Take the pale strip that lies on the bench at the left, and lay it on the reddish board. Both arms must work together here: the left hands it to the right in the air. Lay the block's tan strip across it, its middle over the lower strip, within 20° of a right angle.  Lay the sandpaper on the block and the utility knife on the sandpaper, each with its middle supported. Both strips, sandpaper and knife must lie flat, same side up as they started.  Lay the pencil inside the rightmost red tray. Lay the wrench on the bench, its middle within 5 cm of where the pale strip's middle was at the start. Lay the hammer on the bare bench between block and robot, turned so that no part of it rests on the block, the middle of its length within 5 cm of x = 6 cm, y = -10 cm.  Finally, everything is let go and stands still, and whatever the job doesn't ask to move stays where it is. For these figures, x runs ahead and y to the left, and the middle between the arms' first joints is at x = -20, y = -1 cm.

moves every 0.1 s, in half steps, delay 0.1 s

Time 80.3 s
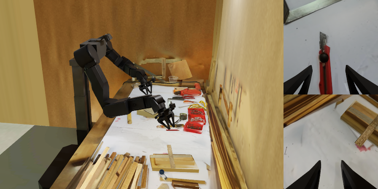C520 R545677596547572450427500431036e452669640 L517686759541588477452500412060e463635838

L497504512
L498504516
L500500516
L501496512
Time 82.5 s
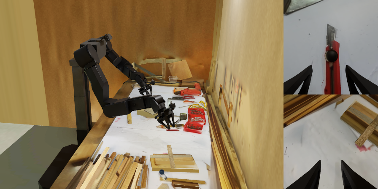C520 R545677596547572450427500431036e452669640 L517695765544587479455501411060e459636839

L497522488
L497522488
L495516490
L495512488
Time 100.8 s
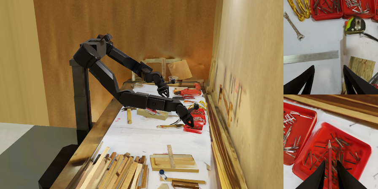C520 R584694643557582509518499402021e478648636 L552674709548587491483500402043e506633779

R488418501501502494500 L564528558500460502500
R463434494501504492500 L557532548500456502500
R437462490504506496500 L552532541498456500500
R418484486502506498500 L550534541498458500500
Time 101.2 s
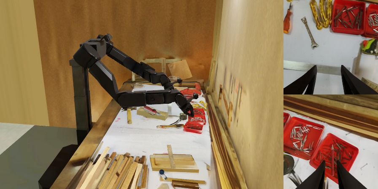C520 R577680645558581509517499401021e472654636 L567676718552585506513499401043e506633775

R420482486502506496500 L547542549500456504500
R422480488501506494500 L546550554501456506500
R420486488501508494500 L547550551501460506500
R416494488502508496500 L545554552499474508500
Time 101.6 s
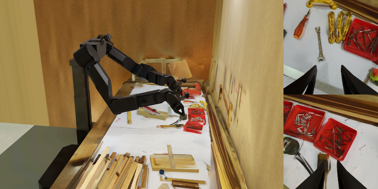C520 R565678644559580507513499401021e461662636 L577680724551584518535498406043e505634768

R418496488502506496500 L544550552501486508500e494508481
R447494489 L525536546501488506500
R452494487 L505524526498490504500
R453496489502504498500e456512482 L494516505
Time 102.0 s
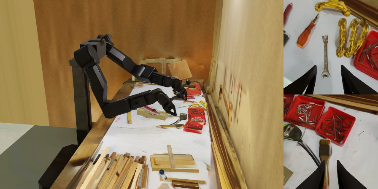C520 R555677644560580506512499401021e451667635 L583685731549585521541500409043e505635765

R444502488e448514479 L492514499
R452506487498502502500 L494514503
R464502500 L494514503
R470502501 L494510505
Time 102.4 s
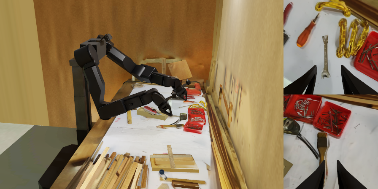C520 R548677641561579505509499400021e446669634 L583685731548585521541499409043e505635764

R470504499 L494508503
R470506497500502500500 L496508500
R471504495e472500481 L496508502
R471504495e471498477 L496508502
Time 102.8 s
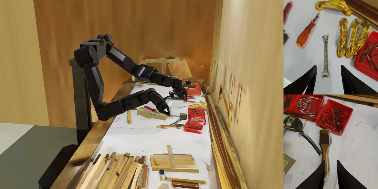C520 R544677641561579504507500400021e442670633 L583686731548585520541499409043e505635764

R471506493 L496506502
R478506502
R483506506
R486506503
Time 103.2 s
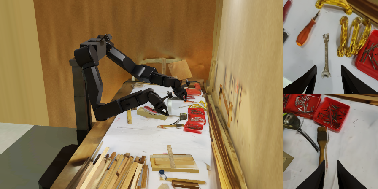C520 R543677640561579503507499400021e440670631 L582686731548585520541499409043e505636765

R488506503
R486506503
R486506503
R490504501
R496502498
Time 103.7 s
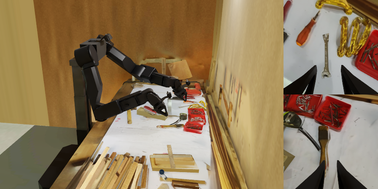C520 R542678641561579504508499400021e440670631 L582686731548585520541499409043e505636765

hold
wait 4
L502520500
L502536502
L494546505
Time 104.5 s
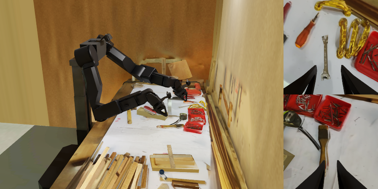C520 R541678641561579504508499400021e439670631 L584688732549585520541498409043e504637764

L492542501
L498522496
L500516496
L499516494
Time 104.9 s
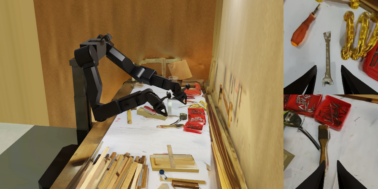C520 R541678641561579504508499400021e439670631 L583694732548585521541499409043e503638763

L498518496
L496520496
L496522496
L498520496
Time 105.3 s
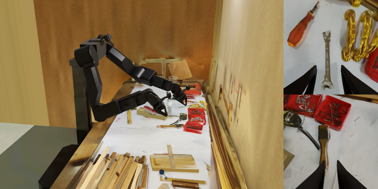C520 R541678641561579504508499400021e439670631 L583697733548585521541499409043e503639762

L495516494
L496510496
L497506494
L497502492
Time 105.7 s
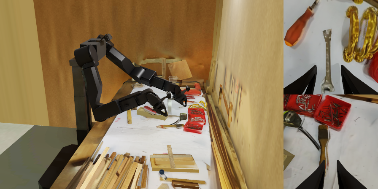C520 R541678641561579504508499400021e439670631 L583698733548585521541499409043e502639761

L497502492
L499500492
L497500494
hold
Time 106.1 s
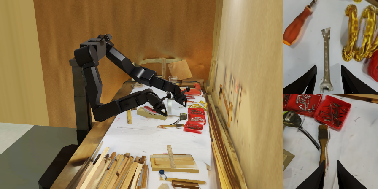C520 R541678641561579504508499400021e439670631 L583699732548585520541499409043e502639761

hold
hold
L500500500500500500460
L500500500500500500460
L500500500500500500471
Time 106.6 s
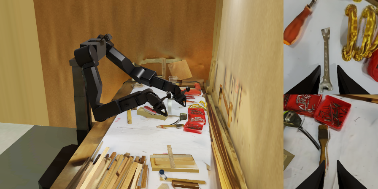C520 R541678641561579504508499400021e439670631 L583699732548585520541499409004e502639761

L500500500500500500492
hold
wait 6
L500500500500500500540
L500500500500500500540
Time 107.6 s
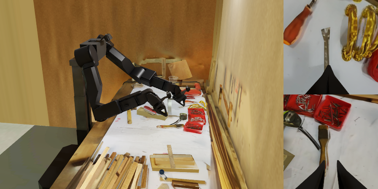C520 R541678641561579504508499400021e439670631 L583699732548585520541499409009e502639761

L500500500500500500534
L500500500500500500514
hold
hold
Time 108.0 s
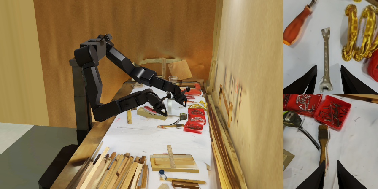C520 R541678641561579504508499400021e439670631 L583699732548585520541499409042e502639761

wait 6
L500504500
L500508500
L500508500
L498508500
L498504500
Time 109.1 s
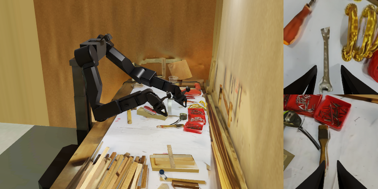C520 R541678641561579504508499400021e439670631 L583699732548585521541499409042e502639760

hold
L500502500500500502460
L500502500500500500460
L500500500500500500472
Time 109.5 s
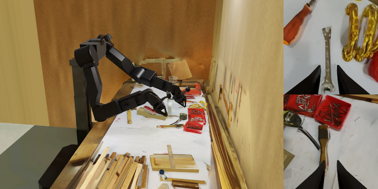C520 R541678641561579504508499400021e439670631 L583700732548585521542499409008e502639760

L498502500500500502493
L500500500
hold
hold
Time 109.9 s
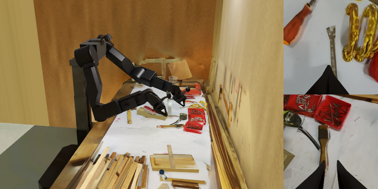C520 R541678641561579504508499400021e439670631 L583700732547586521542499409000e502639760

hold
hold
hold
hold
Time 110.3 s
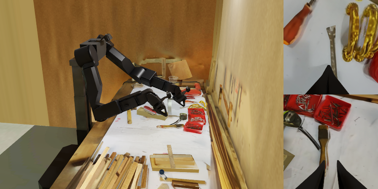C520 R541678641561579504508499400021e439670631 L583700732547586521542499409000e502639760

L500484496
L501468490
L509466485502498496500
L516470482503498494500
L520472478503496494500
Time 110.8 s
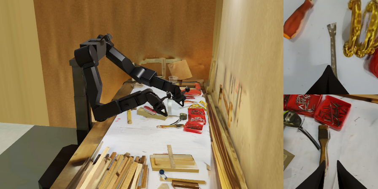C520 R541678641561579504508499400021e439670631 L581698729544587522544501410000e503637757

L518474484504494496500
L515480492502494498500
L514484503502496496500
L513484505
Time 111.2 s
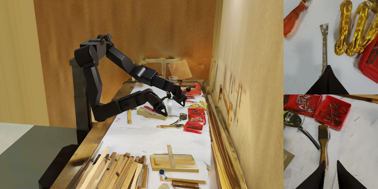C520 R541678641561579504508499400021e439670631 L582697727544586525546502411000e504635753

L512484503
L512484503
L510484503
L512484503
L510484503
L510486503
